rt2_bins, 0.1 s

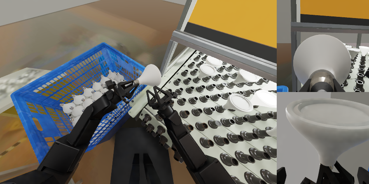R 404 -42 263, 72 56 41, 32 26 -91, 83. L 434 35 283, 53 -82 21, -84 -53 5, 23. Base. Camera 217 24 587, 49 -1 -87, -2 -100 0

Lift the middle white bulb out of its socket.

0 120 110 119 111 133 117 40 133 148 129 137 133 128 255 128 128 128
